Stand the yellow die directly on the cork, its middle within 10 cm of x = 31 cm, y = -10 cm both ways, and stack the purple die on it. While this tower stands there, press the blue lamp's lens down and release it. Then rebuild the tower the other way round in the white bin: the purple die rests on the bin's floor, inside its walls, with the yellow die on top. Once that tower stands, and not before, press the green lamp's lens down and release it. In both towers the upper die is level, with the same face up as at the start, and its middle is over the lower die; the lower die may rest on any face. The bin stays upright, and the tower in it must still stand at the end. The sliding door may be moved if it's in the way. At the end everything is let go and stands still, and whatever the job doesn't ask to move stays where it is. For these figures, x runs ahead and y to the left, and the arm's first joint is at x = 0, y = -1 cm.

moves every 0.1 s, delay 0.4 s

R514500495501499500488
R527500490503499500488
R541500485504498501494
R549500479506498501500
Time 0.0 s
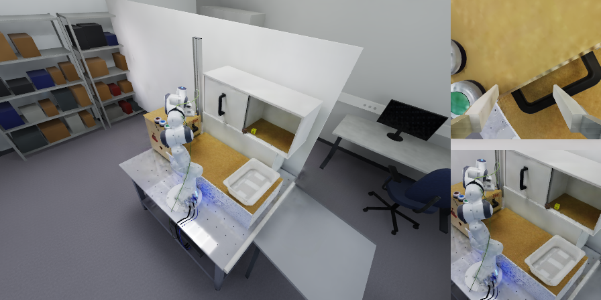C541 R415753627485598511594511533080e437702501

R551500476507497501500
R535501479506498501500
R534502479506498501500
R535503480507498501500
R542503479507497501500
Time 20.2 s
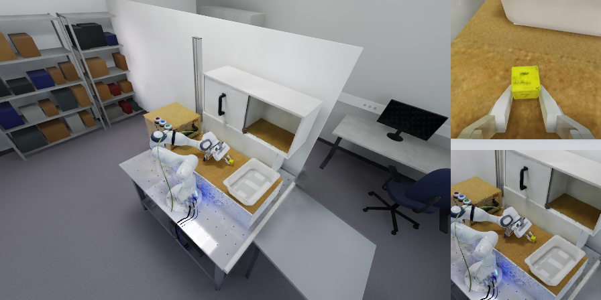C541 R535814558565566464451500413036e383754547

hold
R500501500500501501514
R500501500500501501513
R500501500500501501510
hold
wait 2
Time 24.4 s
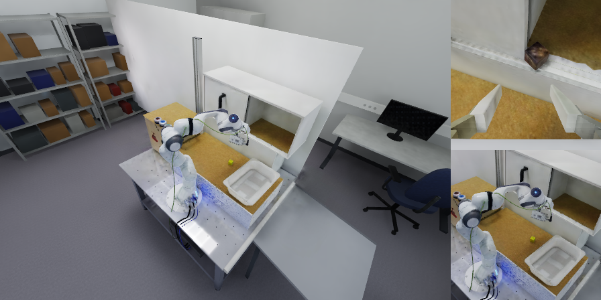C541 R551746586525575561593500463071e427704498

R513493523499471499500
R516494525500471499500
R518494527500471500500
R519495527500474500500
R519495525500478500500
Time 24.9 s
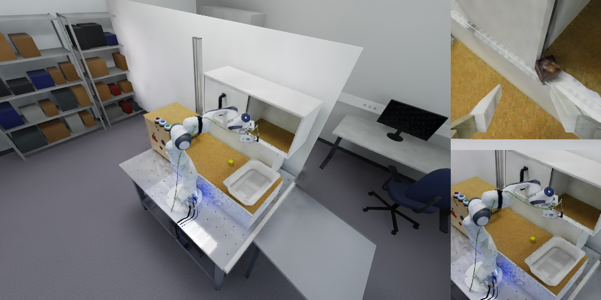C541 R554746591500577564600500500071e444701503

R516495522500482499500
R511494517500487499500
R508494514500490499500
R506494512500492499500
R505494511500492499500
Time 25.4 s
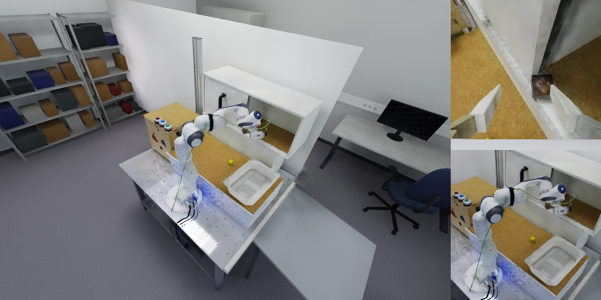C541 R559746598480577560595501530071e461702511

R505495511500492500500
R506496511500492500500
R505497509500494500500
R503497507500495499500
R501497505500497499500
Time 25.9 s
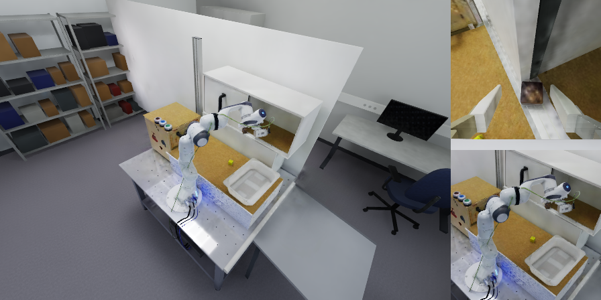C541 R562746602474578558592500540071e470705515

R499496504
R497495503
R497496503
R497497503
R498499502
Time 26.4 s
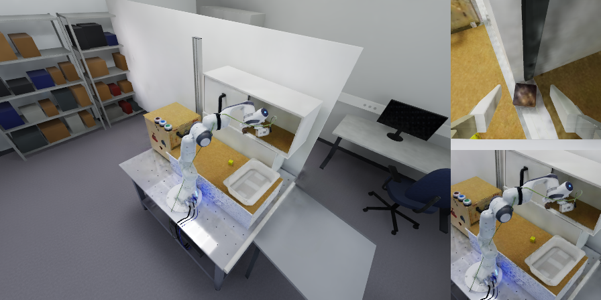C541 R564746604472578556590500544071e474706518

hold
hold
hold
hold
hold
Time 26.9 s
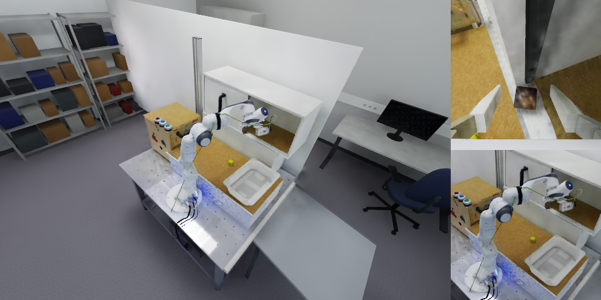C541 R563745604472578556589500545071e474706518

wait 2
R501509499
R501516499
R500517499
R500520499
R500520499
R500519499
R500517500
R500514500
R500513500
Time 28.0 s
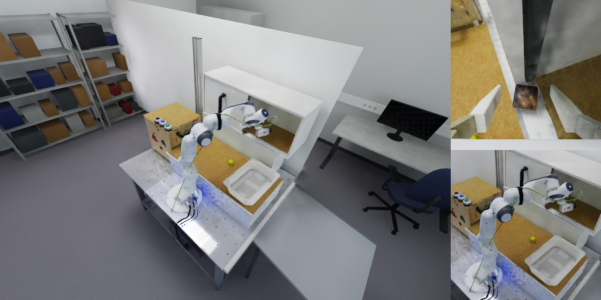C541 R564749605470578555588501547071e475707519

R499513500
R499514500
R499512500
R499509500501501499493
R499506500501502499493
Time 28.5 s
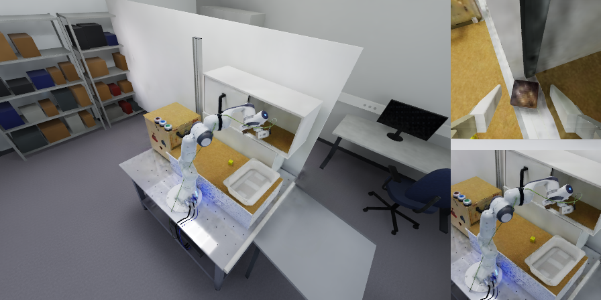C541 R564753604469578555588502547071e475707519

R499504500
R499503500
R499503500
R498503500
R497501499501501499492
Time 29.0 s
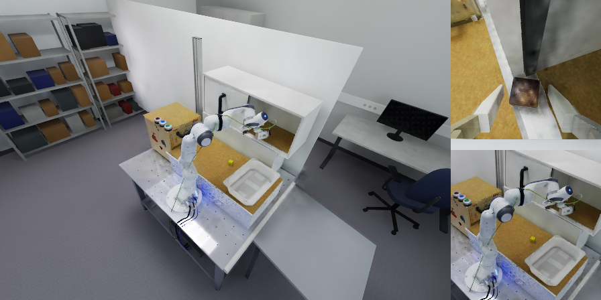C541 R564755604469578555588502547065e475707519

R497499498501501499492
R497497498
R498497499
hold
hold
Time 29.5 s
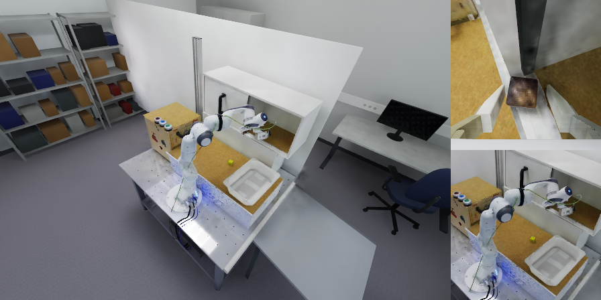C541 R564757605471578555589501546059e475706518

R501501501500499500460
R502501501500499501460
R502501501500500501460
R502501501500500501465
R502501502500500501465
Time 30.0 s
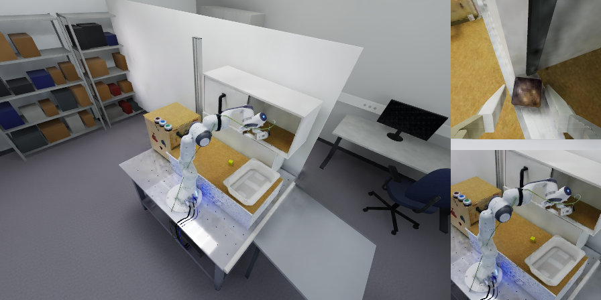C541 R563756604472578556589500546049e473706517

R502501502500500501465
R502500502
R502501502
R501501501
R501501501
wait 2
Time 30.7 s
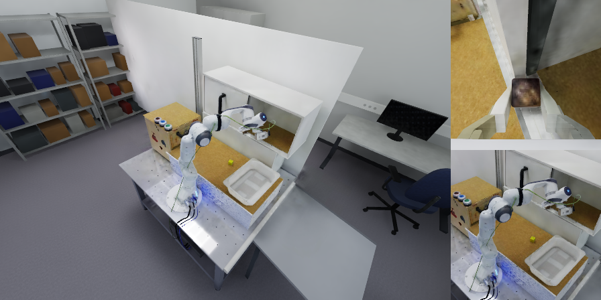C541 R563756604471578556589500546036e473706517

hold
hold
hold
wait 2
R504491489
R509482479
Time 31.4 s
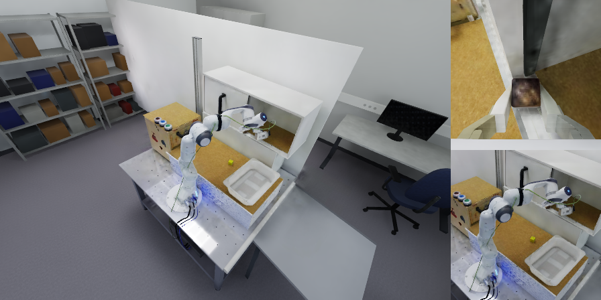C541 R564756605471577556589500546036e474706518

R508475467499505500490
R505469460500510499490
R500471465499511498490
R485476466499517499490
R472482467499522499490
R466490467499526499490
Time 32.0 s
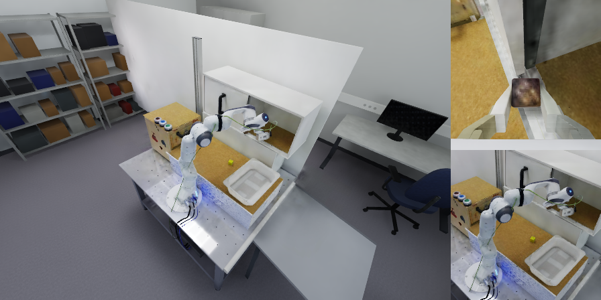C541 R566754599471577557590501544036e474706517

R463494465499529498490
R464497466499530497490
R465500468499531497490
R468503472499531497490
R472505475499531497490
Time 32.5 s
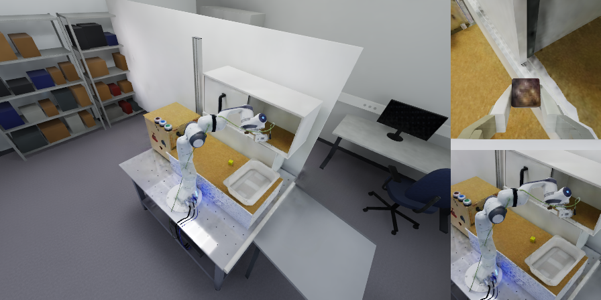C541 R565747589483577561597503524036e463703511

R476506478499531497490e431510478
R479506479499531497490e436512481
R480506479499531496490
R481505480500530496490
R482504480500530496490
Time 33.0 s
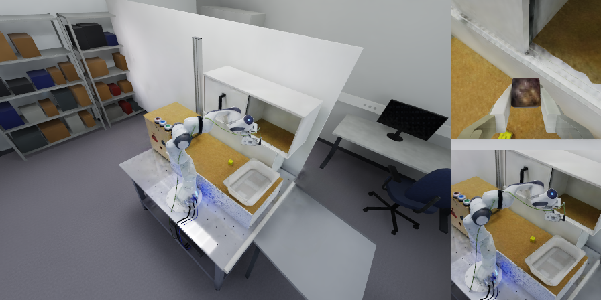C541 R557747581504578563599503489036e441701503

R483504478499531496490
R484505477499531496490
R484506477499531496490
R484508477499531496490
R485508476499531495490
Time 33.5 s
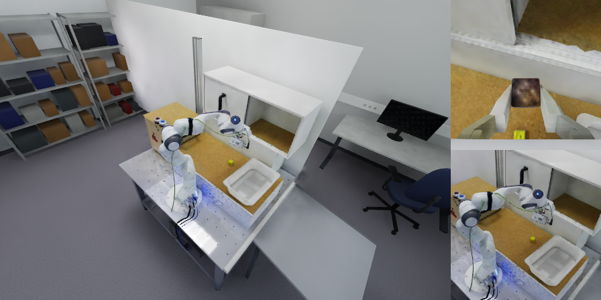C541 R553749578525578557590503456036e425704501

R486509476499531495490
R486510476499531495490
R486511475499531495490
R487512475499531494490
R488513475499531494490
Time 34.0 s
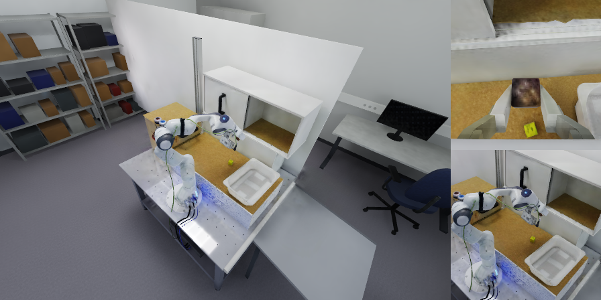C541 R549754574542580543569503427036e411710505

R488513475498531494490
R488514475498531493490
R489513475498531493490
R488514475498531493490
R488514475498531493490
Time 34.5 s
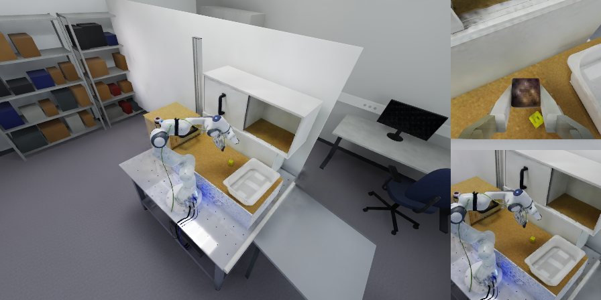C541 R545762569553581525539503408036e400717515

R487517475497531494490
R487520475497531494490
R489525477497528494490e479539528
R491530479497525494490e483535524
R492531481498521494490
